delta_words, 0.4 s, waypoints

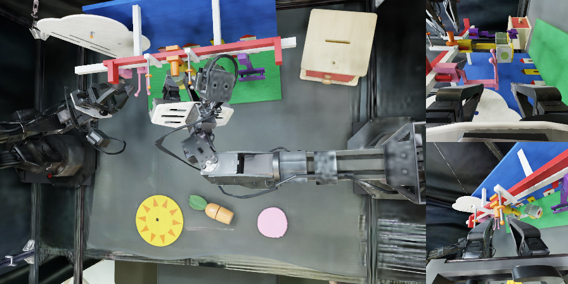R -205 563 151, -42 42 80, 72 69 2, 30. L -389 693 179, 92 1 38, 0 100 -2, 40. Camera 875, -23 97 5, 97 23 0

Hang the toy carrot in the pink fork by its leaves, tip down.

R up 4 near 13 ccw 1 tipleft 1 L right 0 tipaway 0 open 1
